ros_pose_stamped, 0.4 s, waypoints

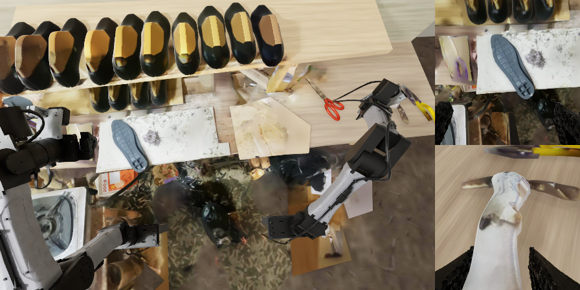R 460 -731 39, 29 -71 -64, -93 -37 -1, 47. L 273 353 316, 49 0 -87, -1 -100 -1, 94. Camera 67 -20 878, 30 -2 -96, -6 -100 0
right_pose: {position: {x: 0.4596, y: -0.7311, z: 0.0387}, orientation: {x: 0.749, y: -0.510, z: 0.355, w: 0.232}}
right_gripper: {position: 0.0473}
left_pose: {position: {x: 0.2726, y: 0.3532, z: 0.3159}, orientation: {x: -0.967, y: 0.006, z: -0.254, w: 0.001}}
left_gripper: {position: 0.0940}

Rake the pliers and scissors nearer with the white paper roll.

right_pose: {position: {x: 0.4314, y: -0.6597, z: 0.0197}, orientation: {x: 0.744, y: -0.533, z: 0.292, w: 0.279}}
right_gripper: {position: 0.0049}
left_pose: {position: {x: 0.2725, y: 0.3531, z: 0.3162}, orientation: {x: -0.967, y: 0.006, z: -0.254, w: 0.001}}
